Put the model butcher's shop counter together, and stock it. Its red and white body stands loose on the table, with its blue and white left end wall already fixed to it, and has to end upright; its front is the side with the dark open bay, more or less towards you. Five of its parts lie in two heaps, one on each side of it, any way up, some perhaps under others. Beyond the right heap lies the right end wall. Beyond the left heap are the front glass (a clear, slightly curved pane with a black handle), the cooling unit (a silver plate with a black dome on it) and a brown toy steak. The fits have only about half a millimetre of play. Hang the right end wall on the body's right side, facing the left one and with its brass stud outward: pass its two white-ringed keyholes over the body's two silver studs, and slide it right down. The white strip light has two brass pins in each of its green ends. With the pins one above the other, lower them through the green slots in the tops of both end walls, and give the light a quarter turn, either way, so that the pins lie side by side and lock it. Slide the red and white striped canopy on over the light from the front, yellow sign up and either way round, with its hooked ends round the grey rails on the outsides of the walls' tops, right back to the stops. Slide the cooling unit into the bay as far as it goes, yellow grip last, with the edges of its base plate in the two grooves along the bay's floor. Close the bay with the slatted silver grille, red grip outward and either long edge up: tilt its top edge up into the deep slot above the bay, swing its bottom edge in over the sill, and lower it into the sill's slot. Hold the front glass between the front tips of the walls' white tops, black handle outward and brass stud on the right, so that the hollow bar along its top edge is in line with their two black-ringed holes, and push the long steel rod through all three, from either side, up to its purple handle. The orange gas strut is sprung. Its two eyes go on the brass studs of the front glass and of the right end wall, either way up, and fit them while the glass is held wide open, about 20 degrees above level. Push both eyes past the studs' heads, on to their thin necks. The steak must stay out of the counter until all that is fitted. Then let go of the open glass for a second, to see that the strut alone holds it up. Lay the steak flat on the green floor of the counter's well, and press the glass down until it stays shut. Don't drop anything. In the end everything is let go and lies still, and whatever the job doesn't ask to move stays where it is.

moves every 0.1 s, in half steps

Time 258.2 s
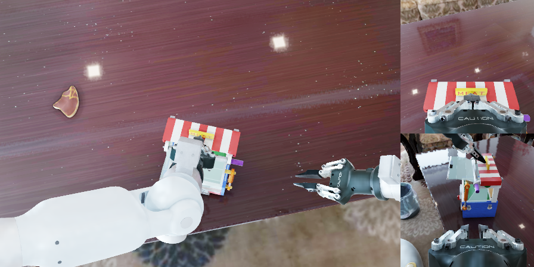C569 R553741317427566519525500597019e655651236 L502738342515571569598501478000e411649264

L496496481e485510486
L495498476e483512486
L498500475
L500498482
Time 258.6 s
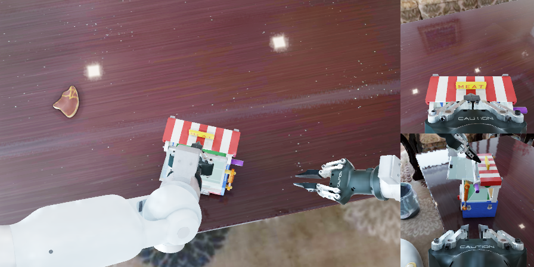C569 R553741317427566519525500597019e655651236 L501737338515570569598501478000e409651262

L498500483
L496500483
L496502481
L497502485
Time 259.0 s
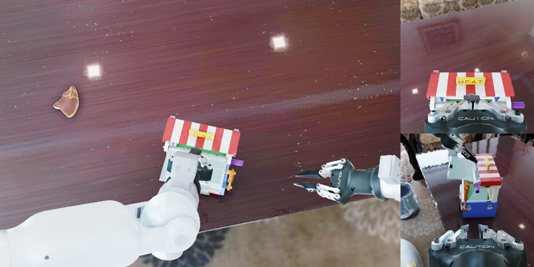C569 R553741317427566519525500597019e655651236 L501737336515570569598500478000e408651261

L498502489
L499502496
hold
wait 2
L473492512504492499540
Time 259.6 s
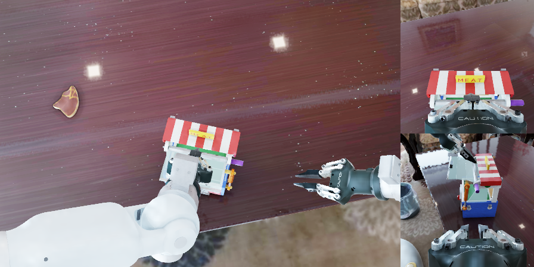C569 R553741317427566519525500597019e655651236 L500737335515570570598500479003e407651261

L445484524506484499540
L436482528506482501540
L437480531506482501540
L435478534506482501540
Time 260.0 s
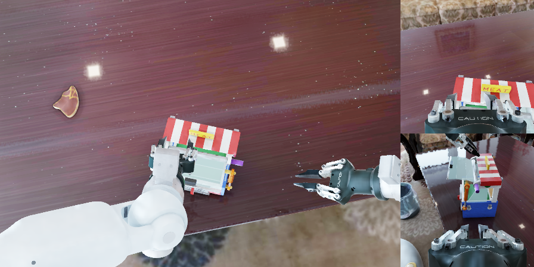C569 R553741317427566519525500597019e655651236 L487734341506567574600502491058e404650257

L435478534506482501540e482510479
L437480535506480501525e484516482
L435484534506480499512
L437484535506480499500
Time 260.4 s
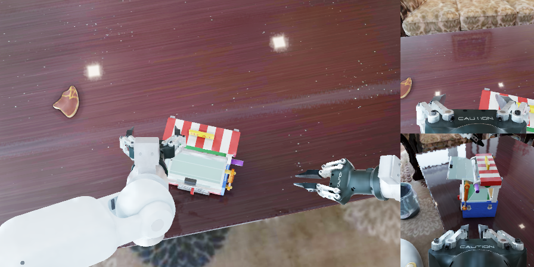C569 R553741317427566519525500597019e655651236 L474730347495564577600503504090e401652254

L432494536506480501500
L435502534506482501500
L431506533506480501500
L433516532506480501500e497528495
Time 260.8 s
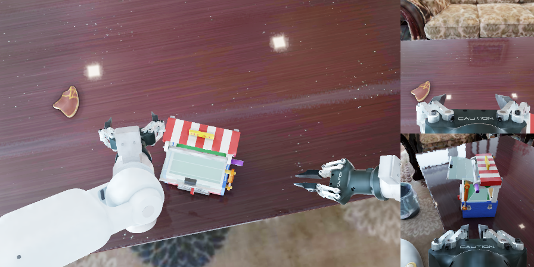C569 R553741317427566519525500597019e655651236 L461731354484560578598503518091e400654253

L435526532504482501500e499534496
L435528530504482501500
L439528533506482501500
L444538530506484501500
